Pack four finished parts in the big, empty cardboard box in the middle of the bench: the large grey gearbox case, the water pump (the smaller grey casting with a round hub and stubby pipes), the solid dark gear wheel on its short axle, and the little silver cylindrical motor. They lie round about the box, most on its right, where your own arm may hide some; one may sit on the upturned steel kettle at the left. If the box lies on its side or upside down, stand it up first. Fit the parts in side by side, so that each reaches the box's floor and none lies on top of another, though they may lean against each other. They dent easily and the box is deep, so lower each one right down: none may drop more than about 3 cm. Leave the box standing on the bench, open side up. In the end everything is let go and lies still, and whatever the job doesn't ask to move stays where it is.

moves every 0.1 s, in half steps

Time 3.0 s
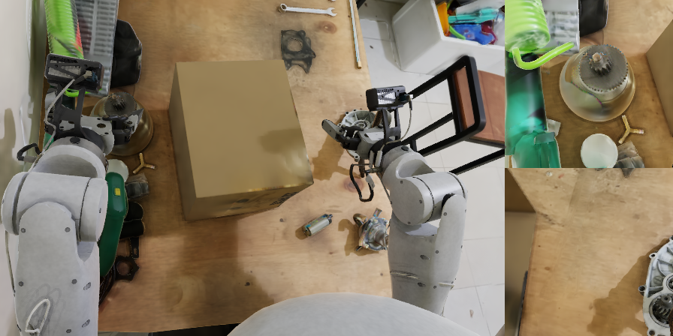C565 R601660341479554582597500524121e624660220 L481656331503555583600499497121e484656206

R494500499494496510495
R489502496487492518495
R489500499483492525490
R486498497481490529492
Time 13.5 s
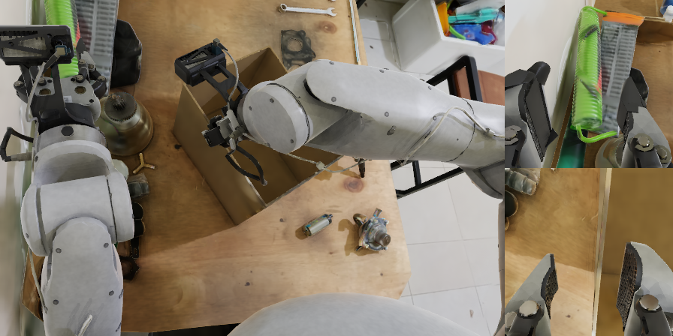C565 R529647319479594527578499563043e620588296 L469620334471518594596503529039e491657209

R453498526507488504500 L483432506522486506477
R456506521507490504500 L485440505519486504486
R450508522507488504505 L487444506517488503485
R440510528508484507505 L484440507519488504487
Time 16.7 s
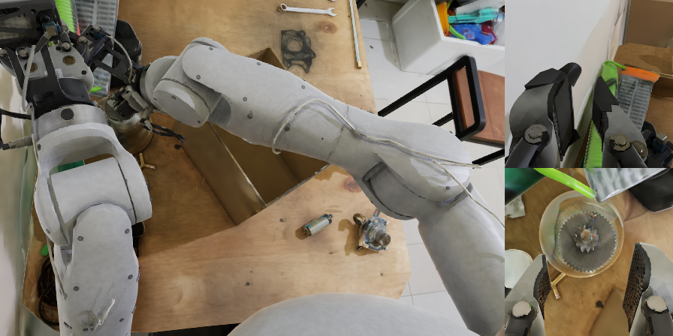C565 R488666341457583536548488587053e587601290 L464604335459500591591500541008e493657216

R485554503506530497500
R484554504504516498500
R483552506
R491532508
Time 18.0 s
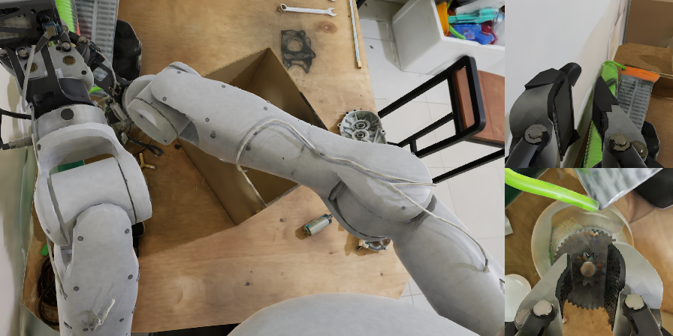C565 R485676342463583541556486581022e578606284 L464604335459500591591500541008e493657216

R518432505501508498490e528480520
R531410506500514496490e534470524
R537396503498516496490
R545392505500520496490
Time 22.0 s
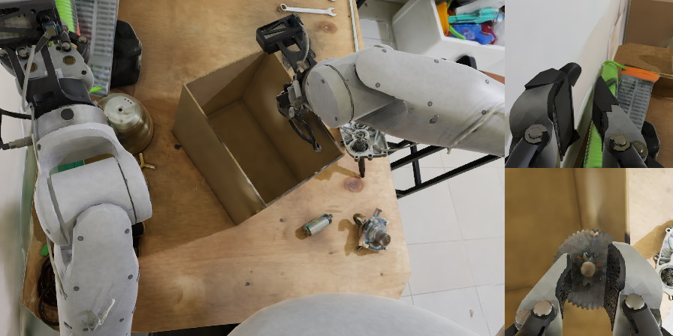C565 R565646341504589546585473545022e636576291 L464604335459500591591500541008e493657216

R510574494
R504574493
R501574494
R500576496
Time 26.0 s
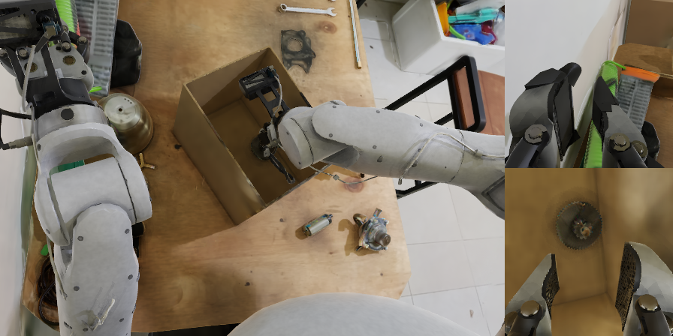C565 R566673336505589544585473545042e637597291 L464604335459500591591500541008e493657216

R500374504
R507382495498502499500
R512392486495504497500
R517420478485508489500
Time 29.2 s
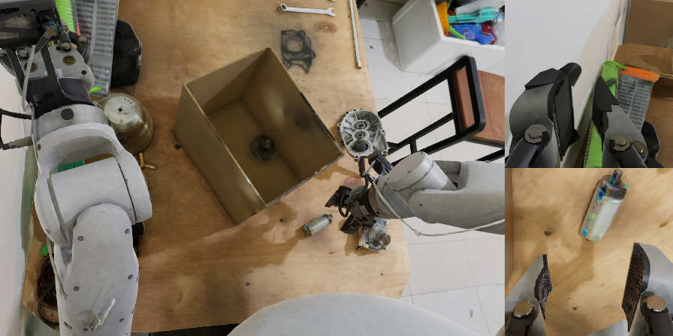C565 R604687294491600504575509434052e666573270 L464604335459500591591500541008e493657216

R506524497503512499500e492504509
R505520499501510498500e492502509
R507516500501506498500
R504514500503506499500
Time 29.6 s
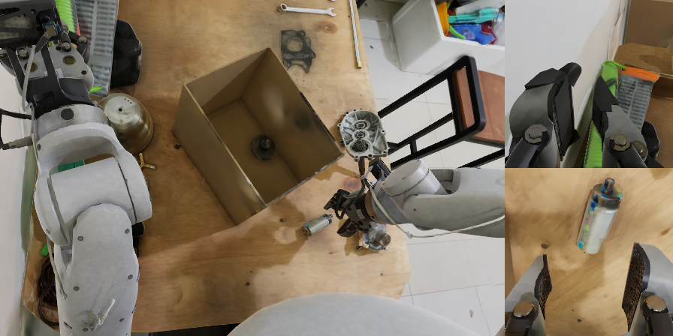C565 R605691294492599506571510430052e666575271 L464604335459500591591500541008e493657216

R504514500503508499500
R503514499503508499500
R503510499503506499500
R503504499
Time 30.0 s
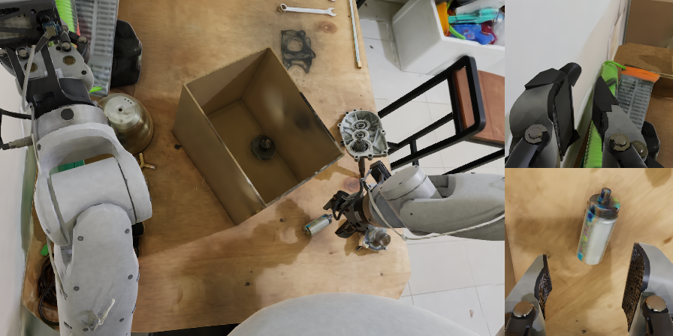C565 R606693294493599508567511427052e666577272 L464604335459500591591500541008e493657216

hold
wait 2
R495518497
R491534492
R487550486498496499500
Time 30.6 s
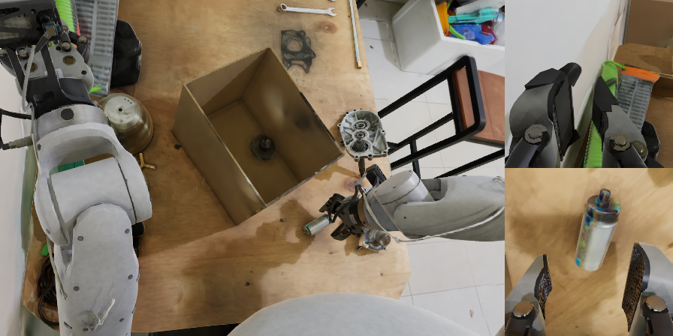C565 R605698293492599508567511427052e664579274 L464604335459500591591500541008e493657216

R486560485
R488556489
R491548492
R494530499
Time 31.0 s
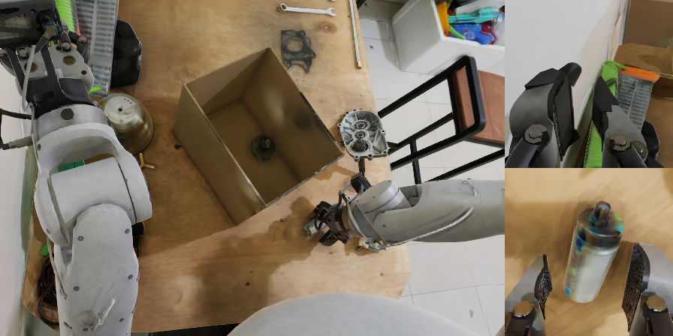C565 R603708291493599508568511427052e659585279 L464604335459500591591500541008e493657216

R496516500e498518503
R496506502500498500460e504510498
R500502500500500500460
R501498503502500501460
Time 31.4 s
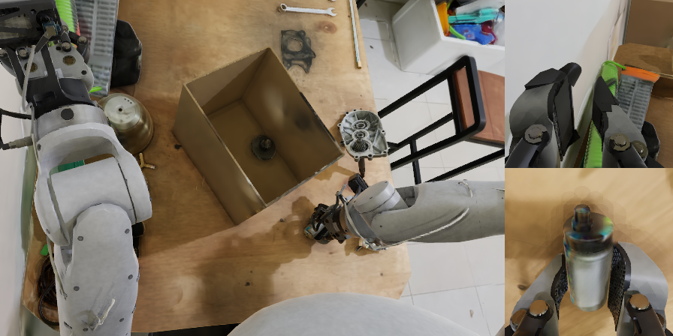C565 R602709291493599508568511428029e659587279 L464604335459500591591500541008e493657216

R502498501500500500472
R500498500500500500472
R500498500500500500472
R499480502
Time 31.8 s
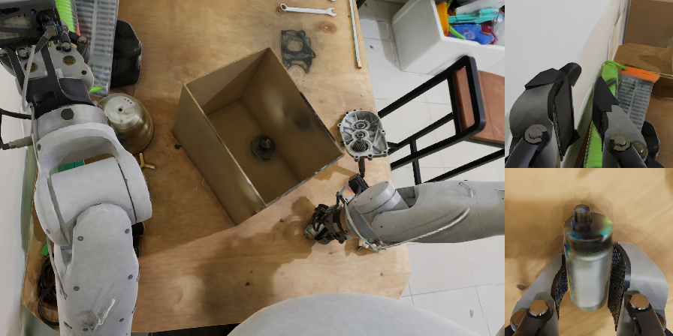C565 R602709290493599507568510428029e659587279 L464604335459500591591500541008e493657216

R499460502
R497440505500490500490
R497428505501478498490
R497418510502470497490
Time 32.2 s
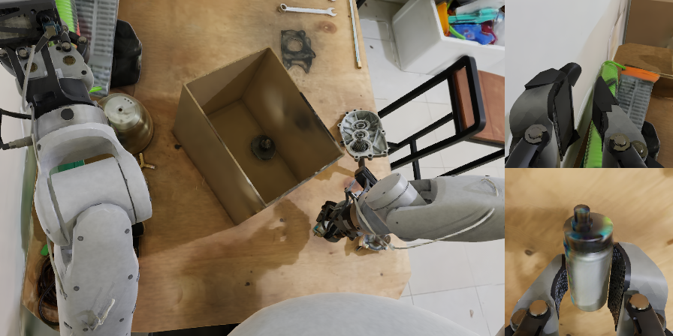C565 R603696290494600505576508436029e662579275 L464604335459500591591500541008e493657216

R494414510502466497490
R493412512502466497490e509444473
R494412510502466497490
R495412513502464497490
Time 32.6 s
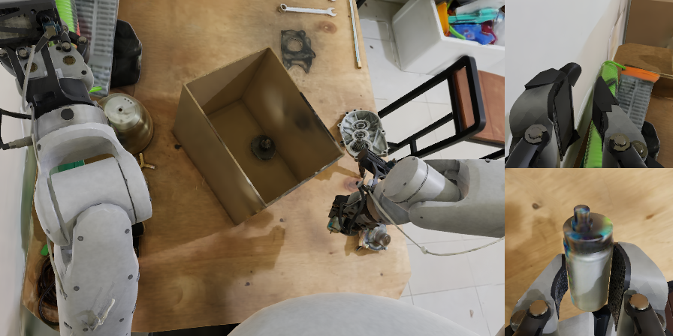C565 R602680290496600503591505458029e664567270 L464604335459500591591500541008e493657216

R495412513502464497490e484424475
R491416516505464496490e471416479
R496420516504464493490
R494428515501464494490
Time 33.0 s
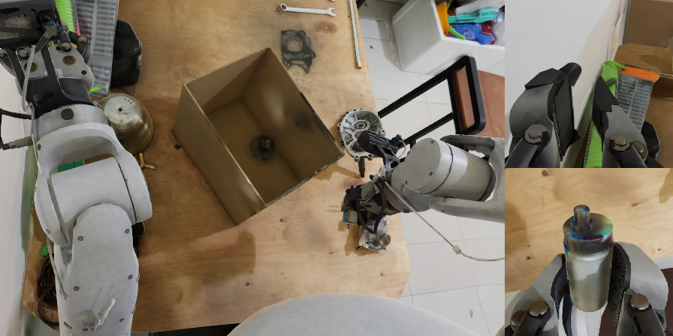C565 R601664292498600501599503483029e659553266 L464604335459500591591500541008e493657216

R492434518503464495490
R483438525503464495490e438422483
R477440528503464495490e429424487
R479446536505468491490
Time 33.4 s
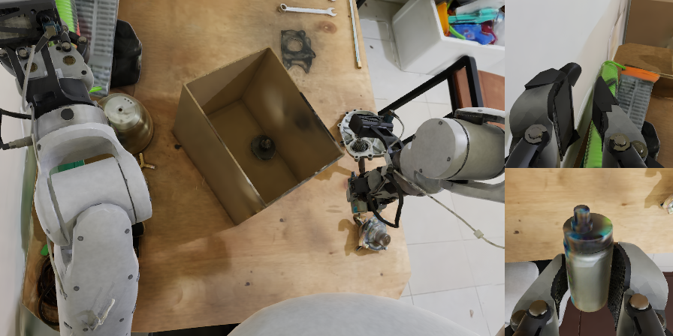C565 R597652295500600501600500510029e650541263 L464604335459500591591500541008e493657216

R473454535504474493490
R483474522502486497490
R494490510
hold
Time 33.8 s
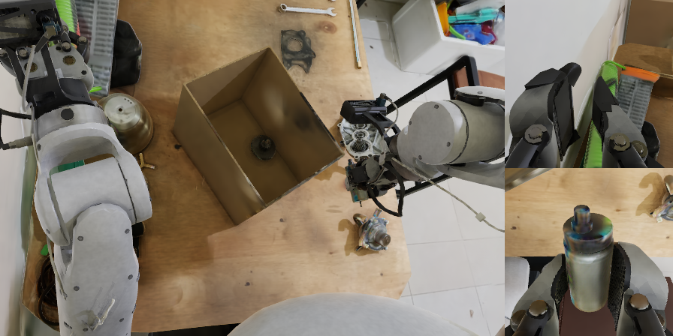C565 R594647299502600502598498518029e645538263 L464604335459500591591500541008e493657216

hold
hold
R485496514501492498490
R472494525501484498490
R458496538499476497490
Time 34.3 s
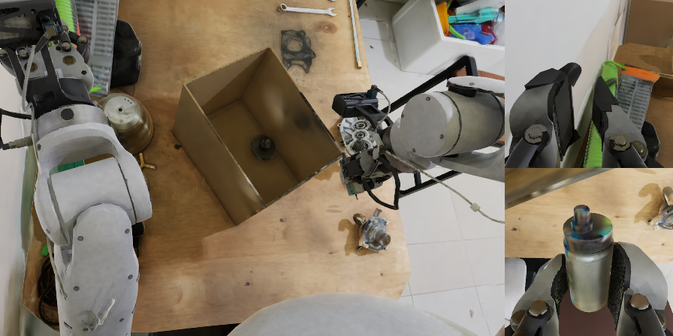C565 R591646303502600502597497526029e640537266 L464604335459500591591500541008e493657216

R451500541499472495490
R446504545500468496490
R447506544500468496490
R450512543499468495490
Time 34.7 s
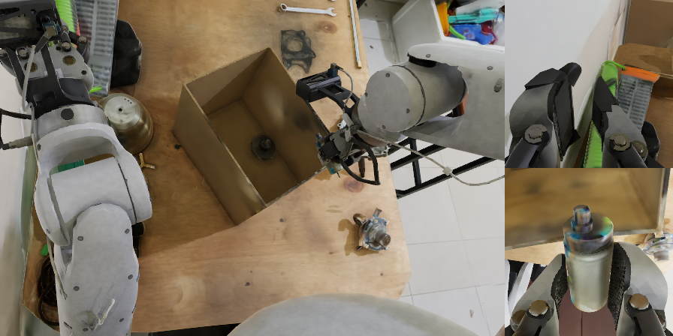C565 R581647312505600502588494547029e629539273 L464604335459500591591500541008e493657216

R449518540499466495490e448528542
R464540527500480496490e464538542
R475560516498492499490
R491570504
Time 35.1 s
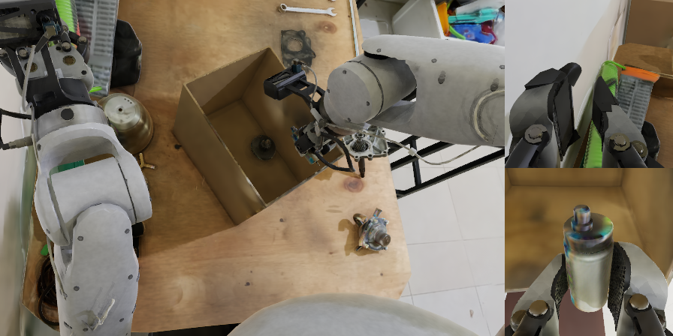C565 R574655318507600503581493559029e621546281 L464604335459500591591500541008e493657216

R498570499
R502572497
R502572497e500550532
R502572497e503554532
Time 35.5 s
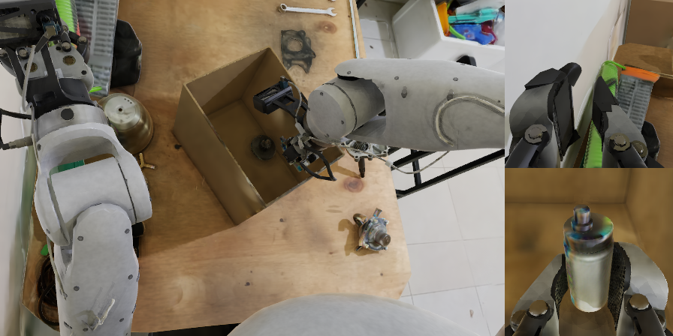C565 R574669318507600503580492559029e619554286 L464604335459500591591500541008e493657216

R499572495
R500570496
R502572497
R502572497
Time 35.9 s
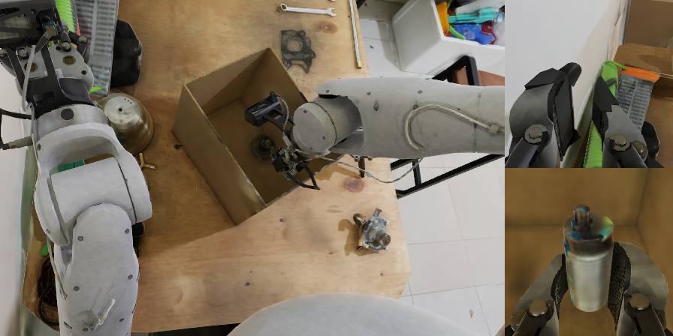C565 R574681318506600503581493559029e618562291 L464604335459500591591500541008e493657216

R502572497
R502570497e499562518
R503564495e503560515
R500546493
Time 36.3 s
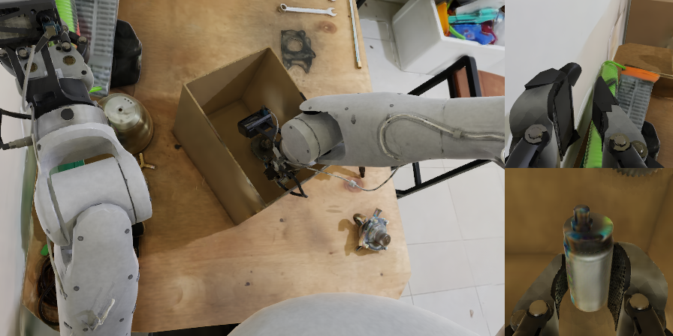C565 R574695318507600503580493559029e617573294 L464604335459500591591500541008e493657216

R499536497
R500532500
R501532498
R501526498
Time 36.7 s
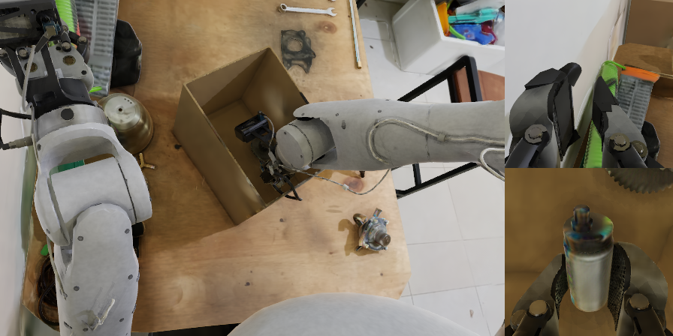C565 R574702318507600503581493559029e615579295 L464604335459500591591500541008e493657216

R501518498
R499514497
R498516499
R500516500
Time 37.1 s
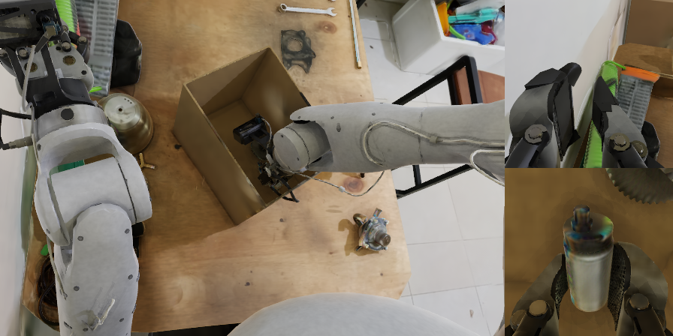C565 R574704318507600502581493559029e615581296 L464604335459500591591500541008e493657216

R501516498
R501514498
R501510498500500500516
R500504500500500500516
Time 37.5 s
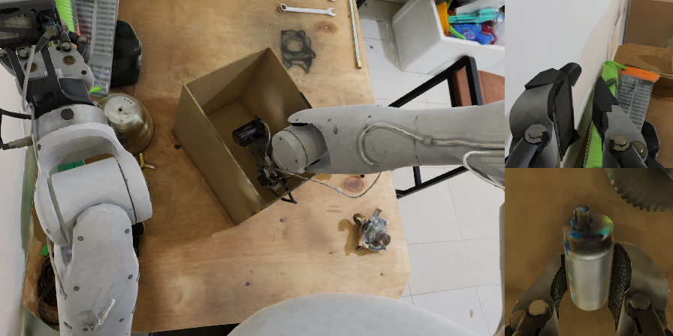C565 R574707318507600503581493558035e614583296 L464604335459500591591500541008e493657216

R500502500500500500514
hold
hold
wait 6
R498476499
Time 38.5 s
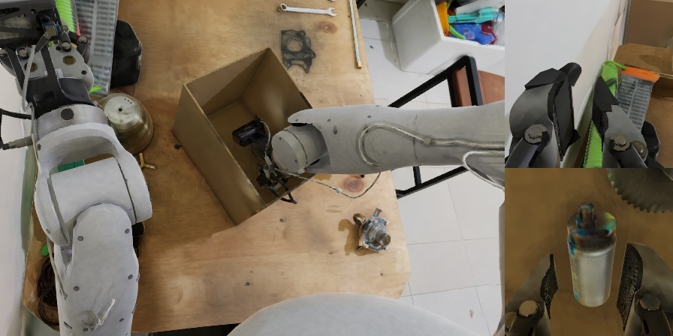C565 R574706317507600502581493559044e614582296 L464604335459500591591500541008e493657216

R498454499
R496418502
R498396503
R498382508e544430479
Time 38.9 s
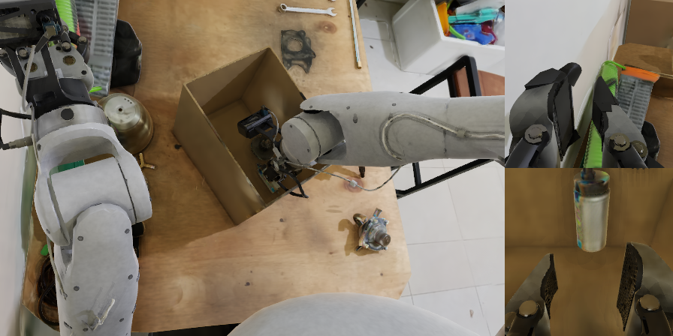C565 R574690317508600502580493559044e618571293 L464604335459500591591500541008e493657216

R499378506e549434475
R495376504
R497376505
R505378503
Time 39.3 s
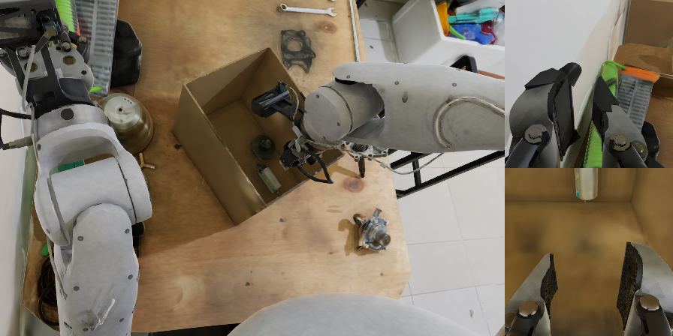C565 R574669317508600502581493559044e624559288 L464604335459500591591500541008e493657216

R513380498e549446459
R533398487504506509500e582464453
R550418478504512516500
R561446470502514517507
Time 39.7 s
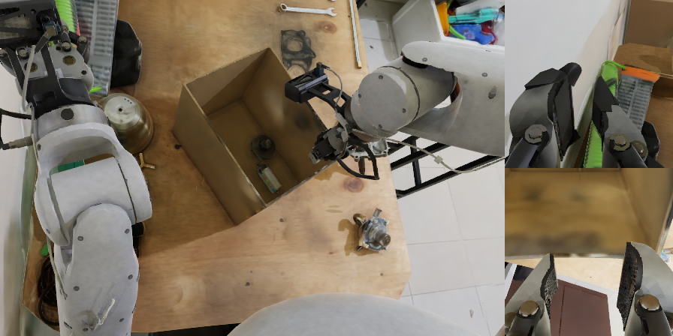C565 R580649314503600503583496556044e639550279 L464604335459500591591500541008e493657216

R561466470503514515507
R565484468503512515508
R564492470503512515500e604538435
R562504469501512514505e598552434
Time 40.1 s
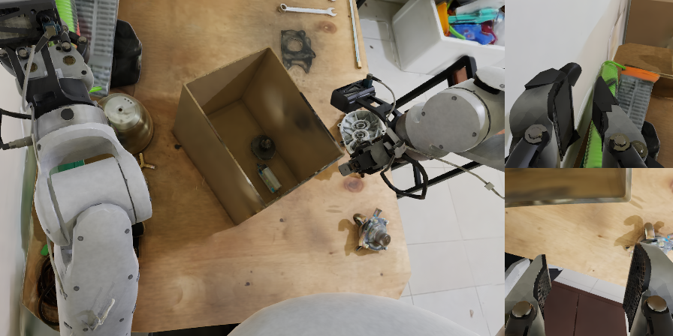C565 R593645308493600505587503549054e658553267 L464604335459500591591500541008e493657216

R560512468500512516500
R560520468501510514500
R556524470501510514500
R554528471502510513500
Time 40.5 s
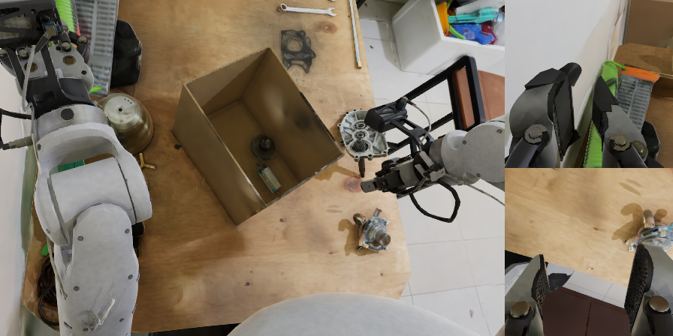C565 R607650301485599508590511543056e676568251 L464604335459500591591500541008e493657216

R552532474502510513500
R547536474502508513500
R543538476504510514500e526714402
R534538478503510515500
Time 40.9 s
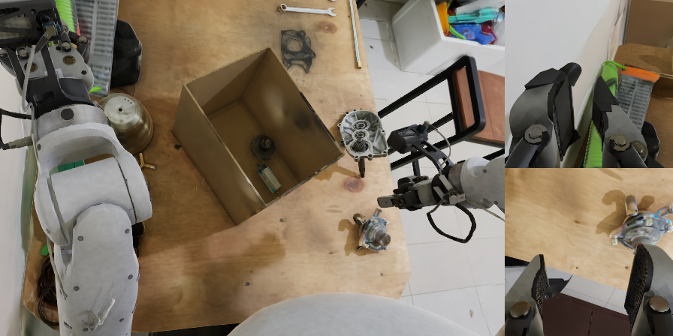C565 R620658297481598511591513539056e684596233 L464604335459500591591500541008e493657216

R531542478501512519500
R538544478501510514500
R543546476500510512500e481542413
R547548474501510510500e487510419
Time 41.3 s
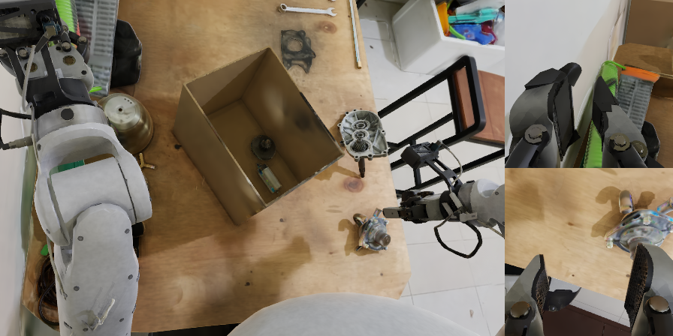C565 R628667293473595515591520535056e679616216 L464604335459500591591500541008e493657216

R553550473500508507500
R553550473499510509500
R550546478499510509500e491488444
R531528486500508504500e505468471
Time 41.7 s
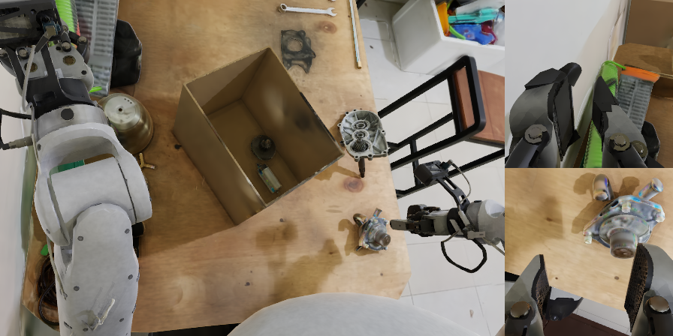C565 R637676289469593517592525531056e676616203 L464604335459500591591500541008e493657216

R529526482499504502500
R527526485500502504500
R530526487500506504500e501482482
R523518492501506503500e505474487
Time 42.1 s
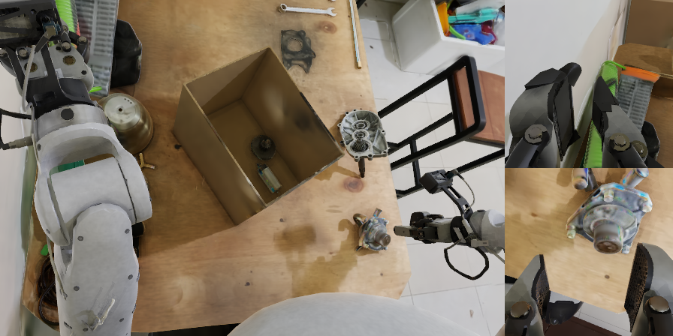C565 R642680287467592519592527529056e676613200 L464604335459500591591500541008e493657216

R514512492
R510508494
R509508496501502503500
R512510495
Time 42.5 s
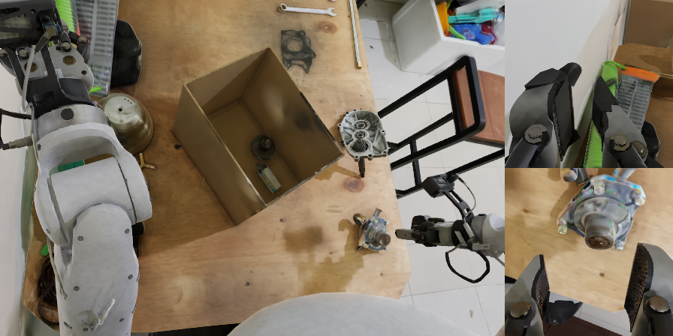C565 R645682286466592519592528528056e677611198 L464604335459500591591500541008e493657216

R513510494e503486495
R512510495e504484498
R513510494499502502500
R508506498
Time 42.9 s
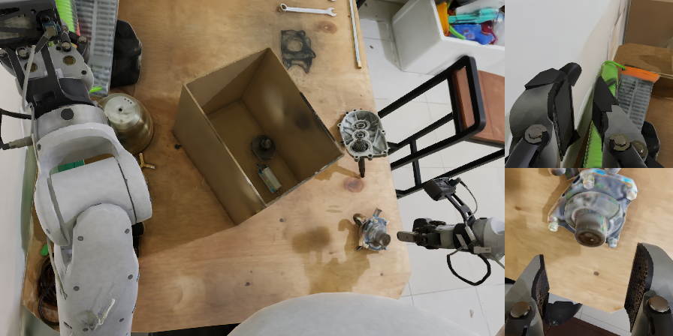C565 R647684285466592519592528527056e677610198 L464604335459500591591500541008e493657216

R504502498
hold
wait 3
R495518497
R490536494
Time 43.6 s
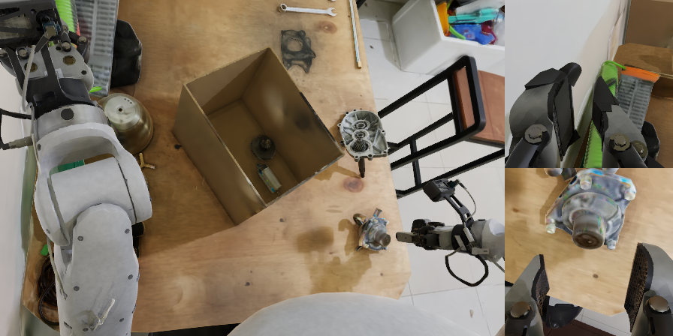C565 R647687285466592520592529527056e677610197 L464604335459500591591500541008e493657216

R484552491498498499500
R482558492
R482552495
R486544497e513490526
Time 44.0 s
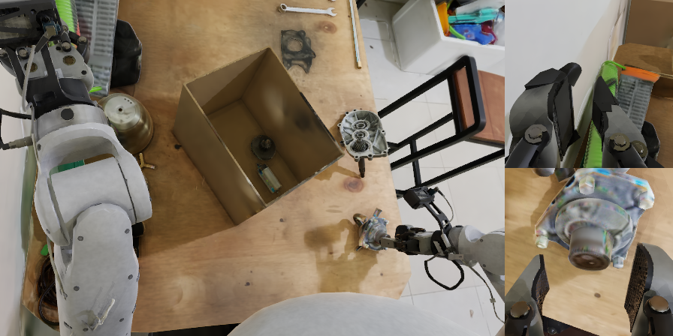C565 R643697284466592520592529527056e677610200 L464604335459500591591500541008e493657216

R493528500e510490522
R498516496
R498506499500498500460
R501502503500498500460
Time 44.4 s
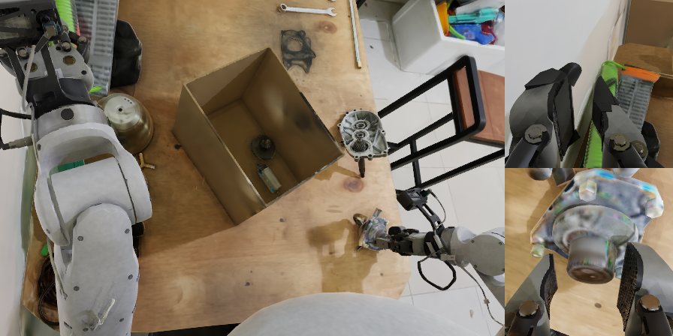C565 R642700283465592519592529528039e679609202 L464604335459500591591500541008e493657216

R501502503500500500460
R501500503500500500468
R502500501500500500468
R502500501500500500468
R499482502
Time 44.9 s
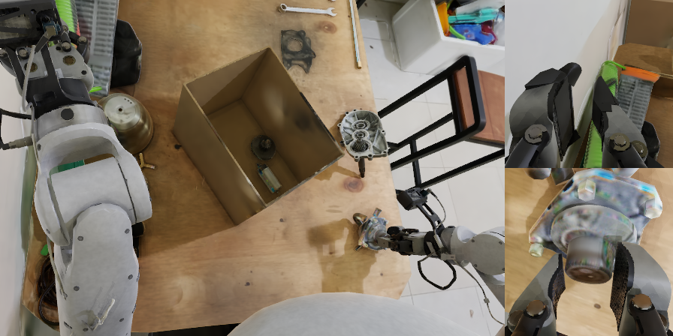C565 R642700283465592518592529528033e679609203 L464604335459500591591500541008e493657216

R496464502
R477436512496496500490
R461418519490492501490
R447406532490486501490
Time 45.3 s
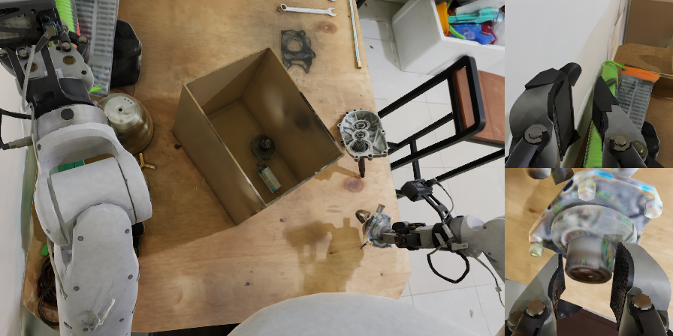C565 R637688284464593511591532528033e680607207 L464604335459500591591500541008e493657216

R445404535487484499490e527458585
R441404535487482499490e526446600
R442406533488482498490
R441408531485484498490
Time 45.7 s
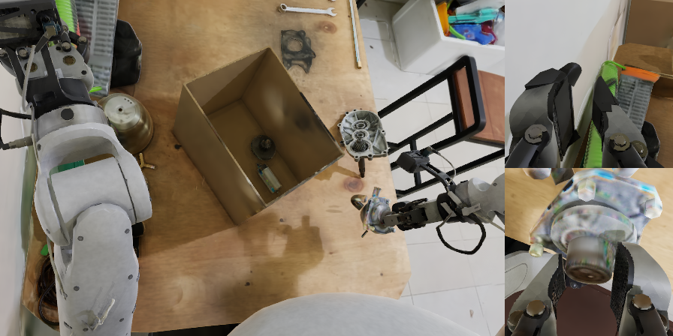C565 R625669290463593495587536532033e684598225 L464604335459500591591500541008e493657216

R441406535485484498490
R441408535485482498490
R439412534485482498490
R437422533485484498490
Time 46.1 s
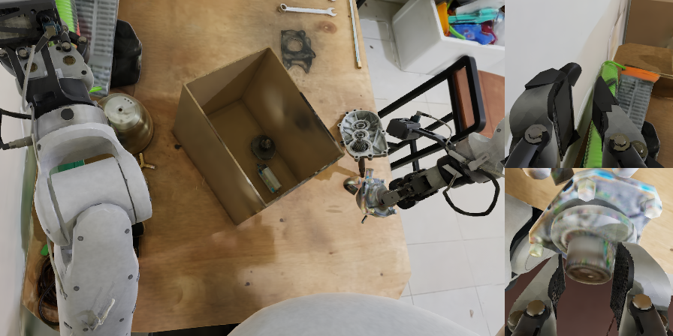C565 R613651296464591479583541536033e681585246 L464604335459500591591500541008e493657216

R435428529485484498490
R447448520488486498490
R459466516492490498490
R479484509496496500490
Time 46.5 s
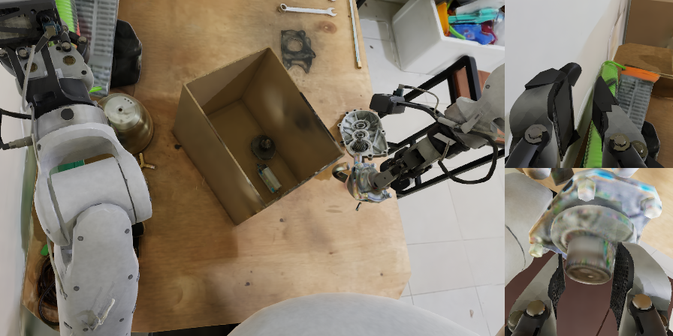C565 R604641299467589469581544539033e674576260 L464604335459500591591500541008e493657216

R492494502
hold
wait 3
R481490505503494499490
R465482510504490498490
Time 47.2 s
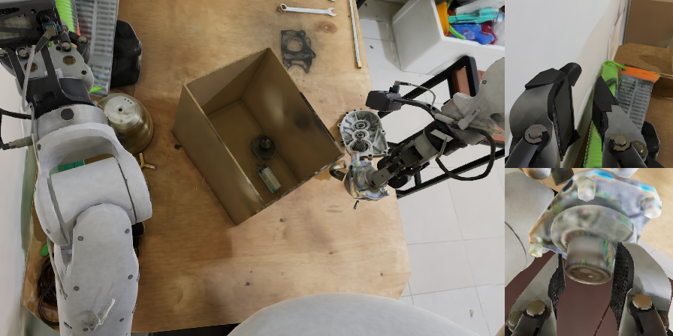C565 R601640300468589469580543541033e672574263 L464604335459500591591500541008e493657216

R445478512506486497490
R436478514509484496490
R430486513509482496490e446454545
R429492512511482497490e440456544
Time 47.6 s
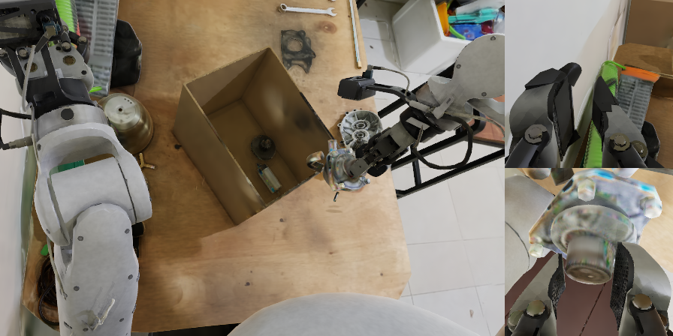C565 R589637302472591470576540551033e664568270 L464604335459500591591500541008e493657216

R433498512510482494490
R431500511509482496490
R427504511509482496490
R426506508509482496490
